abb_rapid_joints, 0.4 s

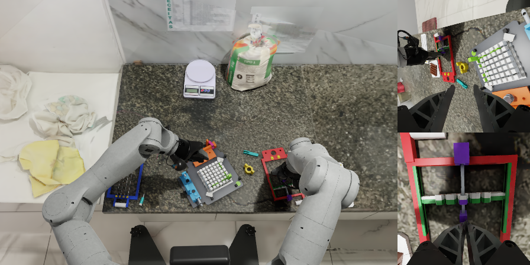R joints 26 -66 -95 -79 -41 -30 -17, 429 -374 26, 1 0 -100, -16 99 0, 2. L joints 20 -51 -19 -90 9 -42 -53, 443 -36 211, -1 -71 -70, 0 70 -71, 31. Camera 8 12 1236, 47 -2 -88, -2 -100 2
T_ROB_R: MoveAbsJ [26.2,-65.5,-94.9,-79.0,-41.2,-30.2,-16.6], vmax, fine, tool0;
T_ROB_R: g_MoveTo 1.8;
T_ROB_L: MoveAbsJ [20.1,-51.0,-19.3,-89.9,9.1,-42.3,-53.1], vmax, fine, tool0;
T_ROB_L: g_MoveTo 30.6;

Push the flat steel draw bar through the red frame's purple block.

T_ROB_R: MoveAbsJ [28.0,-64.6,-96.1,-82.4,-41.7,-28.5,-15.4], vmax, fine, tool0;
T_ROB_R: g_MoveTo 1.1;
T_ROB_L: g_MoveTo 31.2;
